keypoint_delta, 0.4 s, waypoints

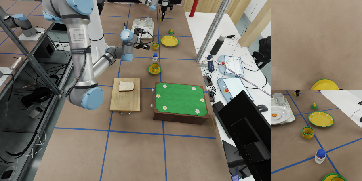R 71 738 933, 43 73 53, 85 -14 -50, 73. L 346 950 1777, 0 100 0, -8 0 -100, 52. Camera 1003, 0 82 57, 100 0 0

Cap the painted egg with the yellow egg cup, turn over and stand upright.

R500474490505510490504422576 L459420387497495513493502433
